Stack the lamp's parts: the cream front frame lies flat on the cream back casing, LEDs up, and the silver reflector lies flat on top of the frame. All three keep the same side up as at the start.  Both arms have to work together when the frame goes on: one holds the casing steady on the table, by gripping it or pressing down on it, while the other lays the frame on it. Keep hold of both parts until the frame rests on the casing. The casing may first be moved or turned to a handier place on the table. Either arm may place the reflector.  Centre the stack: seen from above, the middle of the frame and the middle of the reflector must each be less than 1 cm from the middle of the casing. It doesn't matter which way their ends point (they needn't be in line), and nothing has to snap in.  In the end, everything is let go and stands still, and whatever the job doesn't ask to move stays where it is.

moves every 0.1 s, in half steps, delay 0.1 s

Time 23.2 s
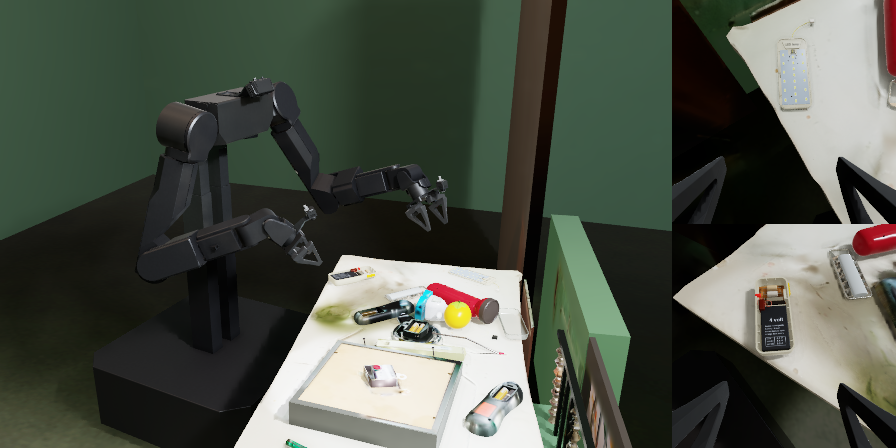C520 R488673668570568524533500406085e382668645 L580668715546578457431501428085e499656783

hold
hold
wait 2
L516512480
L534524457501498502500
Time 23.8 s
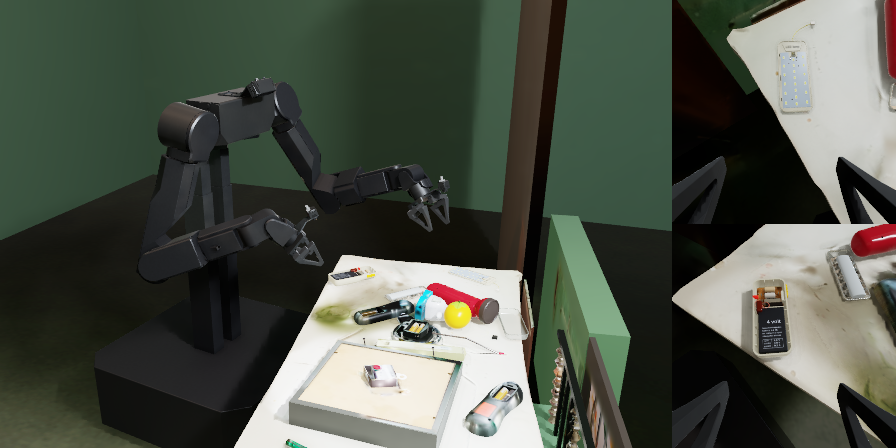C520 R489673668570568524533500406085e382668645 L583669714547577457431501427085e502655780

L533528455
L526532443
L530540445502498504500
L528534451503498505500
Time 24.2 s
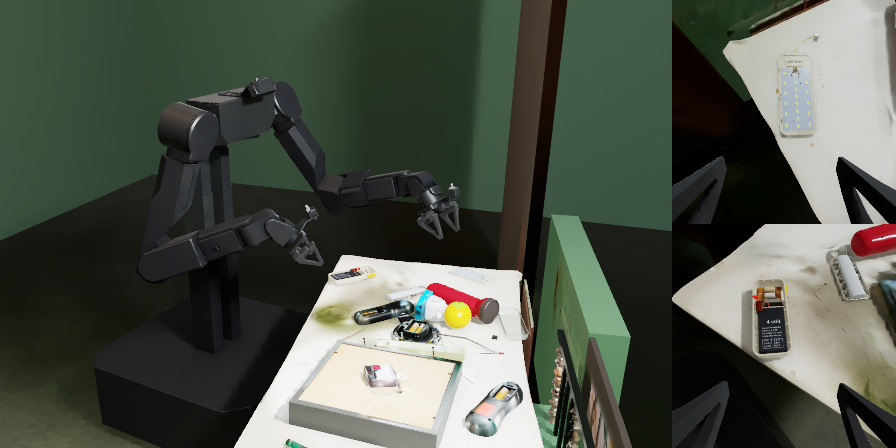C520 R489673668570568524533500406085e382668645 L590674705546578458432501426085e507654773

L526534447500498504500
L529538453
L523542454503498505500
L510526467503500505500
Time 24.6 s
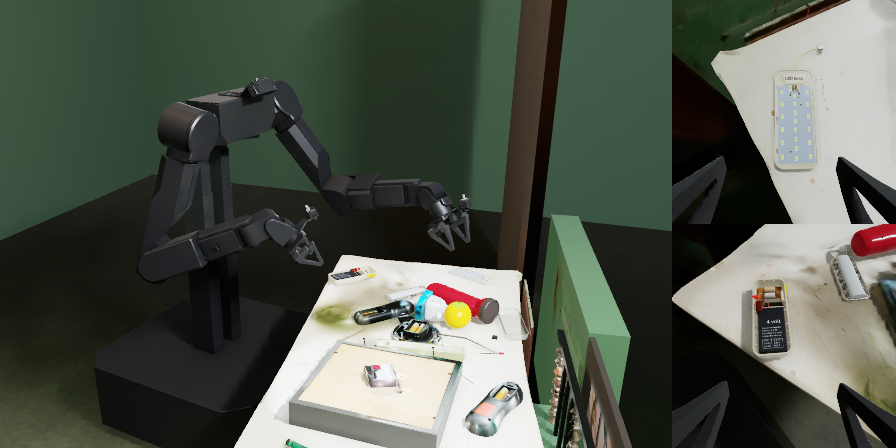C520 R489673668570568524533500406085e382668645 L596680698546579459434500425085e511652766

L505520472502500504495
L510522476501500502495
L507522471
L504520473
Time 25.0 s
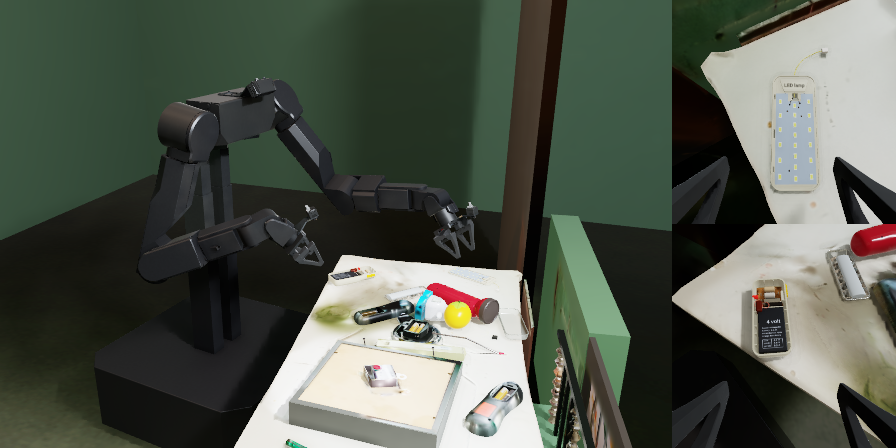C520 R489673668570568524533500406085e382668645 L598683695546579459434499424080e514651762

L501516477
L502514478
L502512478
L502512478
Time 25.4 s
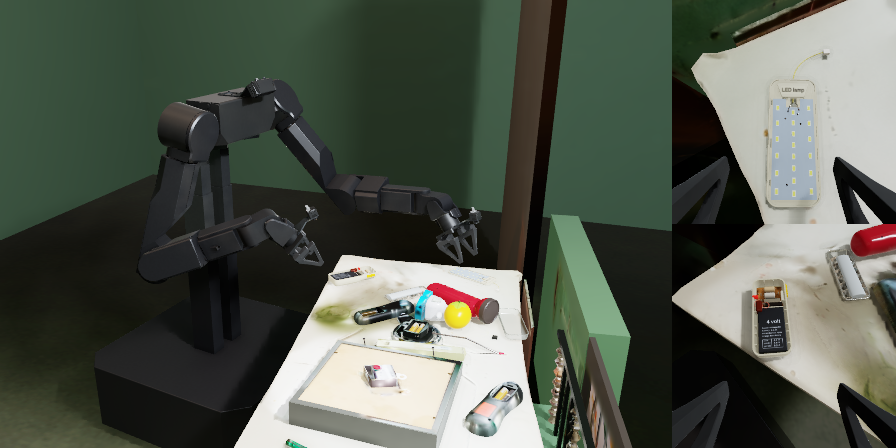C520 R489673668570568524533500406085e382668645 L600685693546579459435499424080e515650760

L502512478
L499508482
L496504484
L494502485
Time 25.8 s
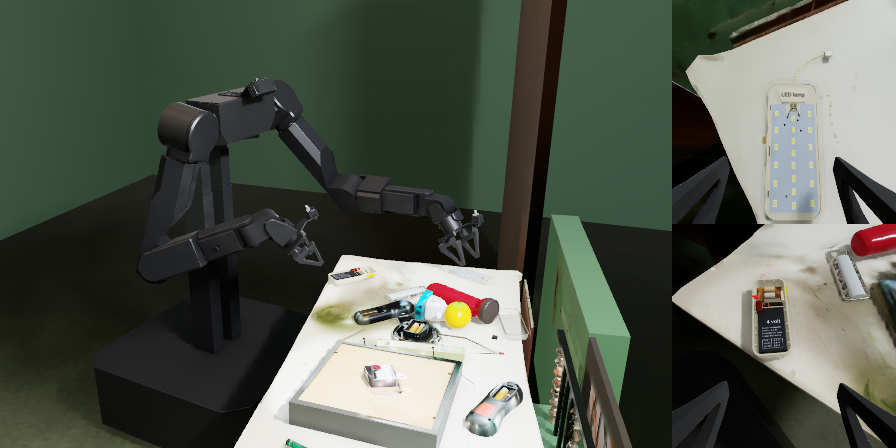C520 R489673668570568524533500406085e382668645 L601687692546579460435499424080e516649758

L492502486
L496498488
L498498496
hold
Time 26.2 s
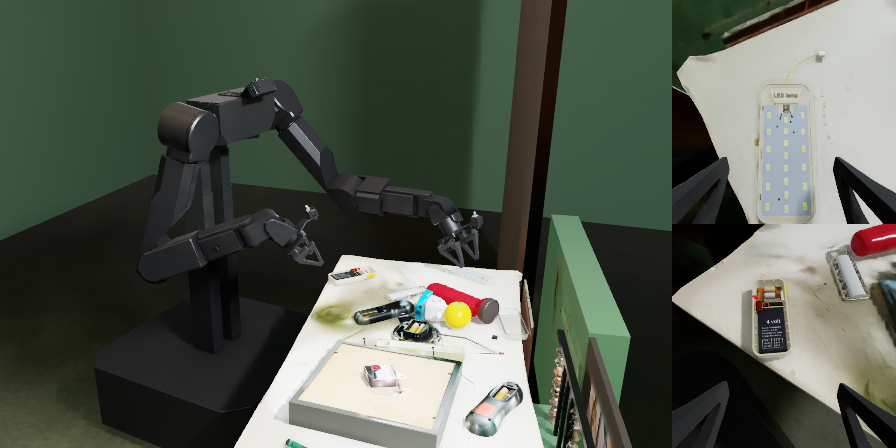C520 R489673668570568524533500406085e382668645 L600687691545579459434499425080e516649758

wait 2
L501504497502498499500
L503510496
L498512492
L500514496
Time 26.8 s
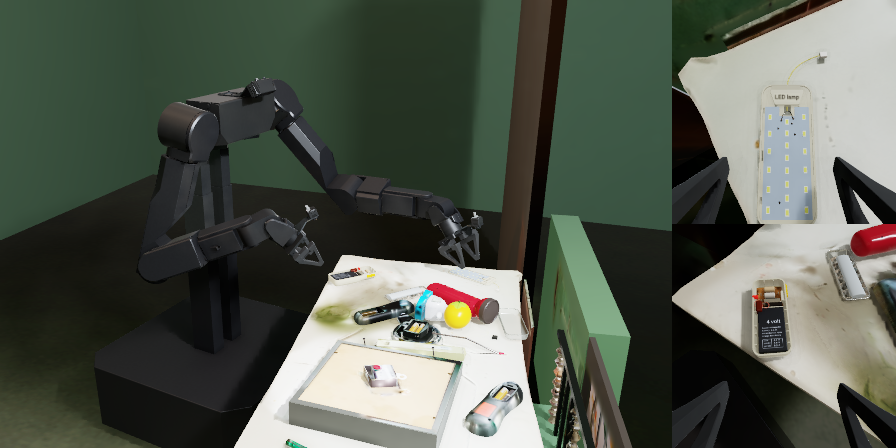C520 R489673668570568524533500406085e382668645 L600688690546579460434500425080e516649757

L504514498
L504514498
L501516497
L500518496
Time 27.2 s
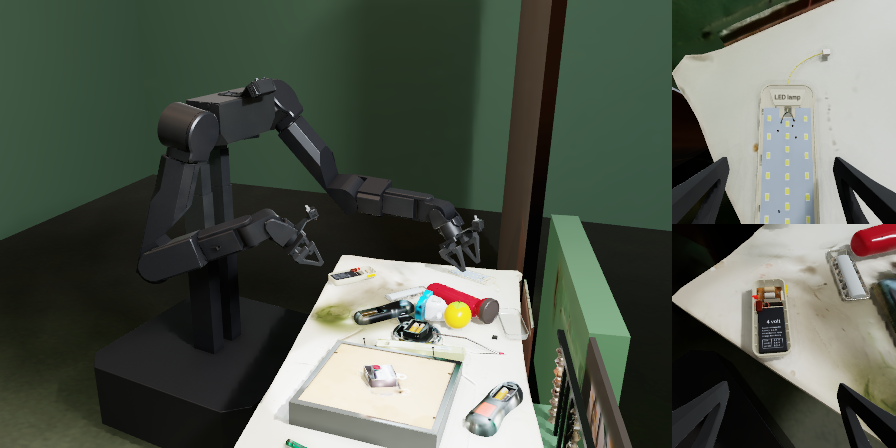C520 R489673668570568524533500406085e382668645 L601691689546579460435500424080e517649756

L500516496
L500514496
L501514497503500501500
L499512498
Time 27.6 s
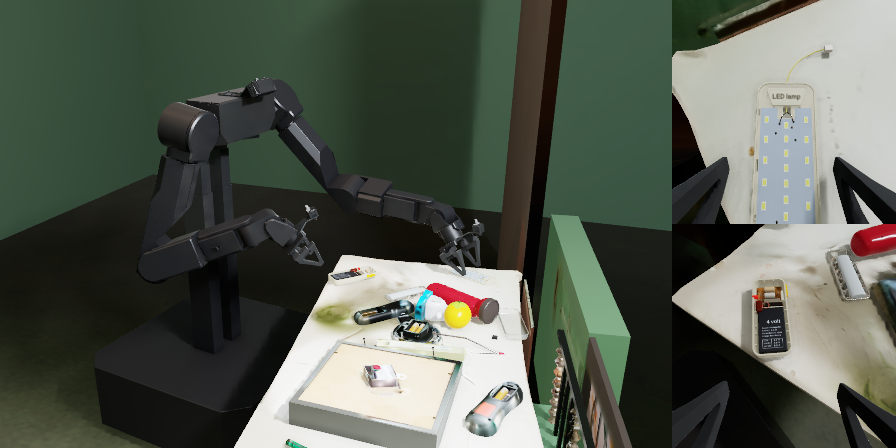C520 R489673668570568524533500406085e382668645 L602693689546579461435501424080e517648755

L497510499
L499510498
L500512500
L498514501
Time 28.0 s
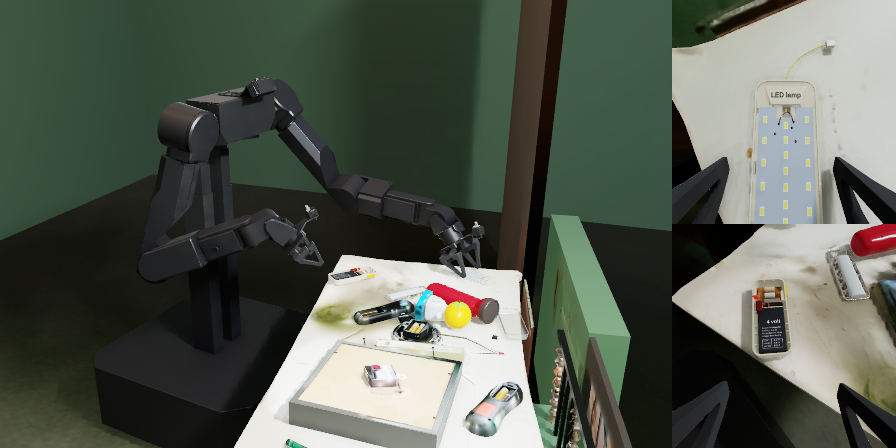C520 R489673668570568524533500406085e382668645 L601695689546580461435501424080e517648755

L498512501
L499512498
L497510499
L496510500
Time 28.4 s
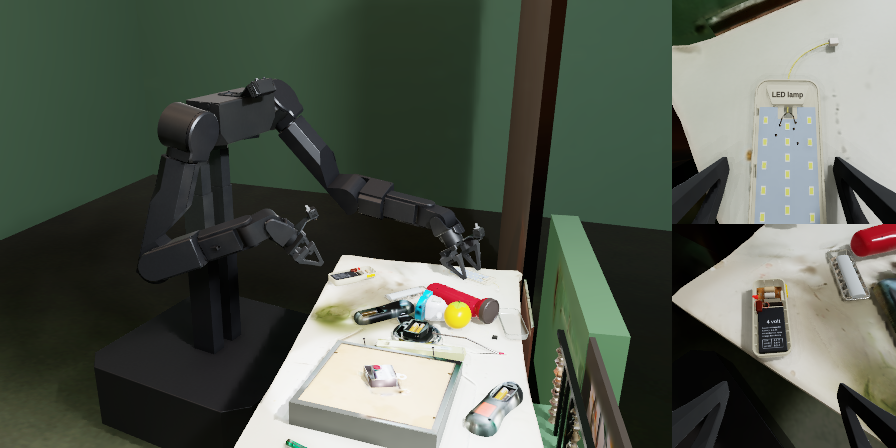C520 R489673668570568524533500406085e382668645 L602695689547579461435501424080e517648754

L500500500500500500500
hold
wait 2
L500500500500500500463
L500500500500500500463
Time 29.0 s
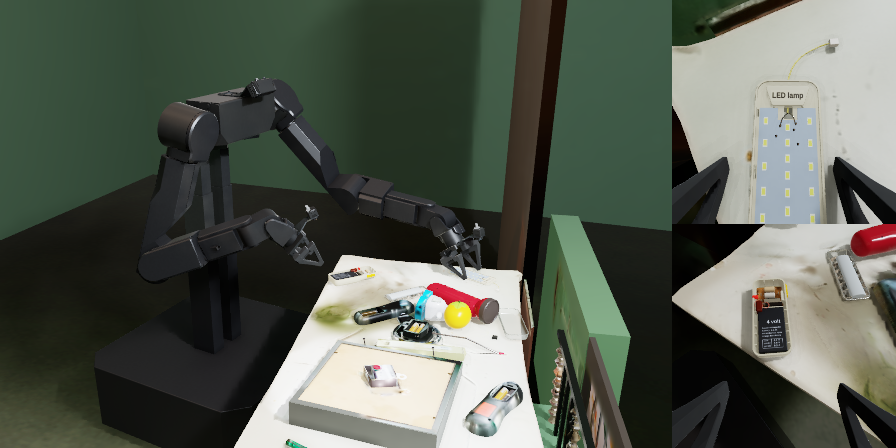C520 R489673668570568524533500406085e382668645 L602695689547579461435501424066e518648754

L500500500500500500477
L500500500500500500489
L500500500500500500489
L500500500500500500489
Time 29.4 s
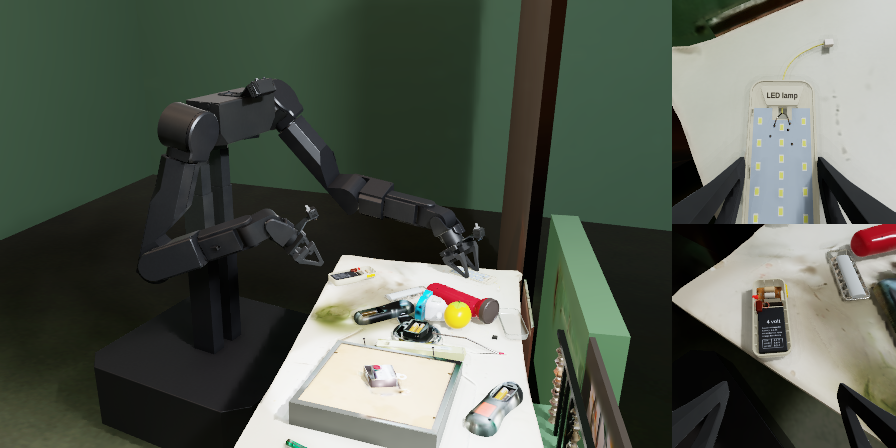C520 R489673668570568524533500406085e382668645 L602695689547579461435501424055e517648755

L482476501500504500490
L466450500500508500490
L470436496495508496490
L461448503495508496490
L452450512496510497490
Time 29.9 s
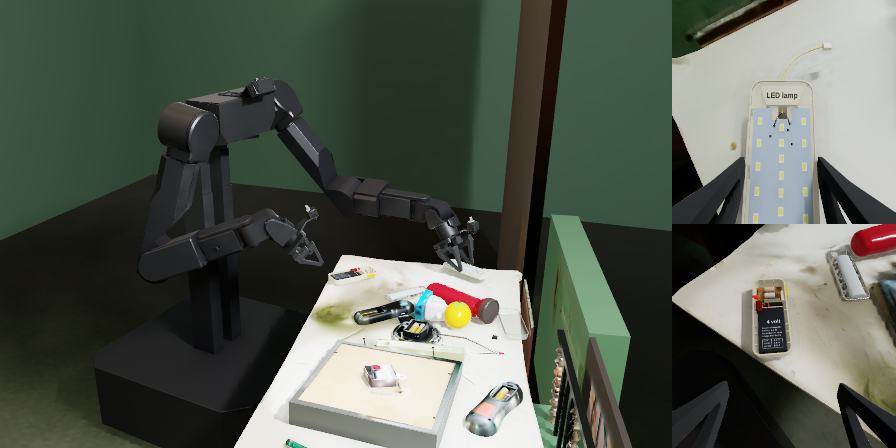C520 R489673668570568524533500406085e382668645 L593686685543580459429502430055e513652757

L450454513495510496490
L448466512495510496490
L439476508495514498490
L431486512496514497490
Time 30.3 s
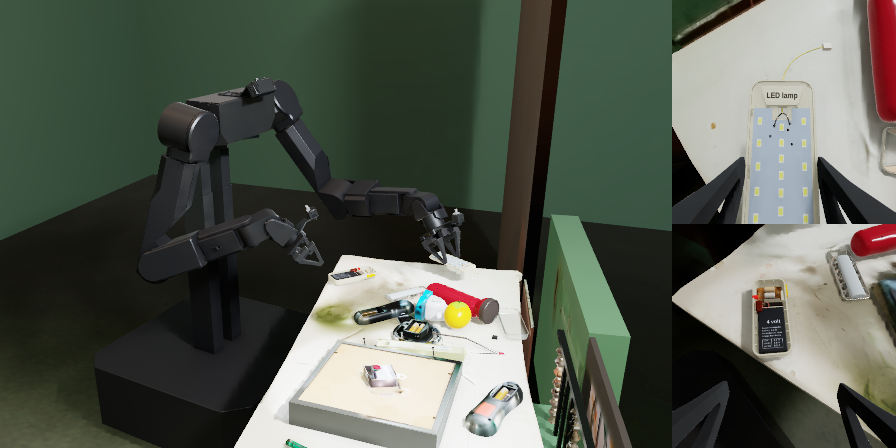C520 R489673668570568524533500406085e382668645 L580682685539580454422502437055e507656762

L460490515498508496490
R506506503 L457488512496510497490
R511512508 L442488511497512499490
R513518511500496500500 L428488509499514498490
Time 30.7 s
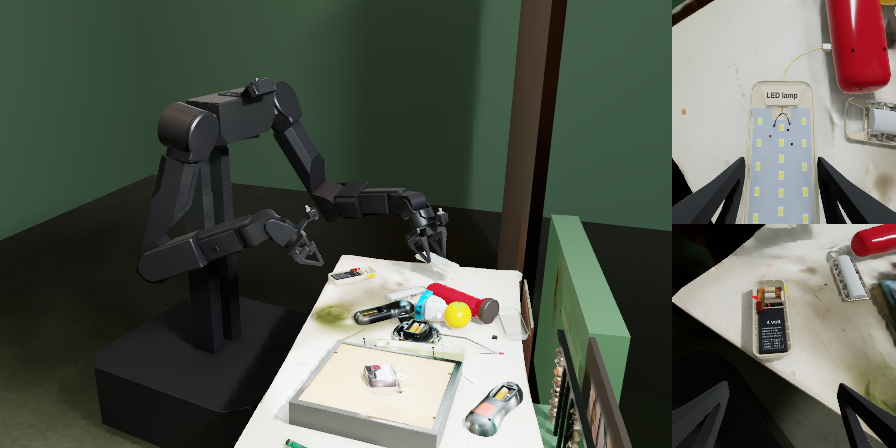C520 R489674669570568524533500406085e383668645 L572681685536579451418502443055e503659766

R511510508 L451498510500510500490
R513510502 L453492505499512498490
R518508504501498497500 L440492507497514499490
R518512508 L423488505496518497490
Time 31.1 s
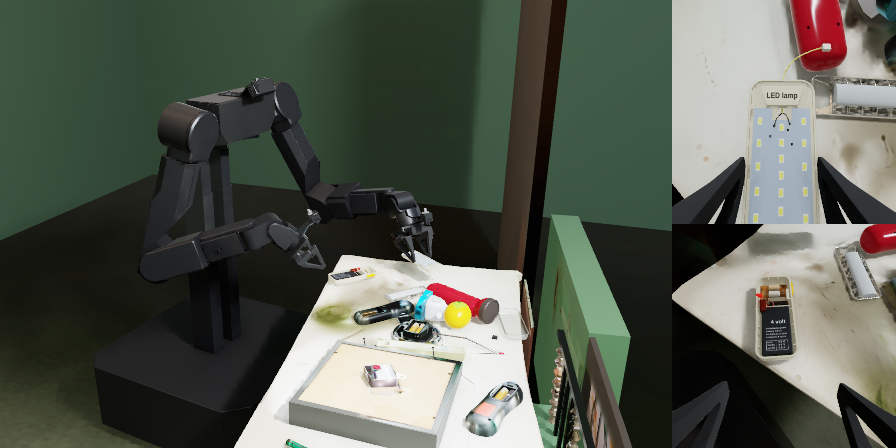C520 R491678671569567527535501407085e384669646 L559681685531579447413502451055e497661770

R514508504 L444502510500512500490
R514506506499496498500 L449494507500510500490
R517508507 L439492505500514500490
R520512507499498498500 L423488501496518497490
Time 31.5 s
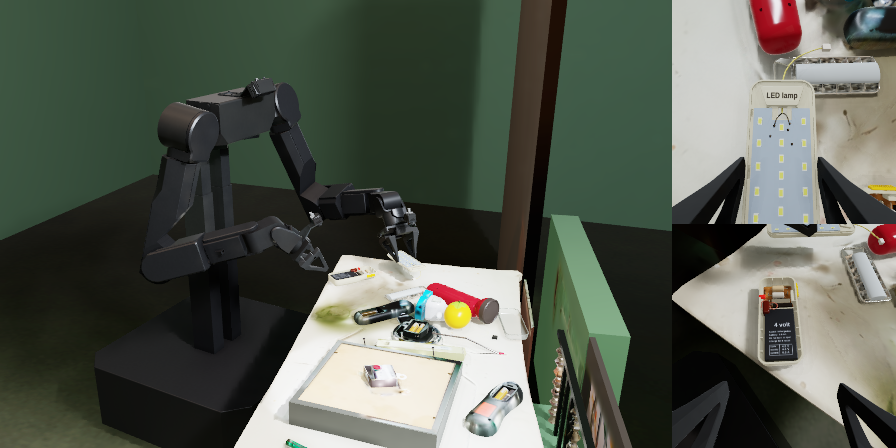C520 R492679672569567528537501407085e385669646 L550681684527579445409502458055e492663773

R514508506 L443500508500512500490
R514506506501498497500 L446496509500512500490
R519508506500496496500 L438492506499514498490
R519512506 L429488504497516499490
